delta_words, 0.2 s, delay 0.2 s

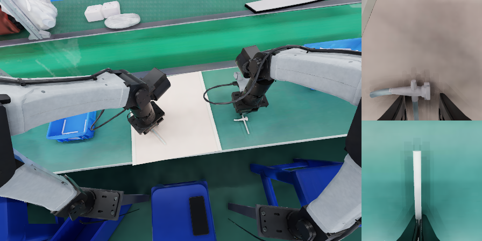R 200 540 277, 0 100 -2, 99 0 12, 3. L -130 538 224, -1 100 3, 74 -1 67, 32. Camera 556, -4 91 42, 100 5 0

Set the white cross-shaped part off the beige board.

R right 2 up 1 tipaway 0 close 3 L down 4 near 2 tipnear 1 open 1
